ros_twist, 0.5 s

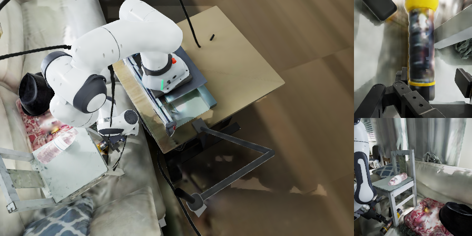R 324 19 58, 38 -28 -88, 14 -93 35, 66. Camera 243 591 1358, -20 -34 -92, -86 51 0

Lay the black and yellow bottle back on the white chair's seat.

twist: {linear: {x: 0.000, y: 0.000, z: 0.000}, angular: {x: 0.00, y: 0.00, z: 0.00}}
gripper: {position: 0.066}
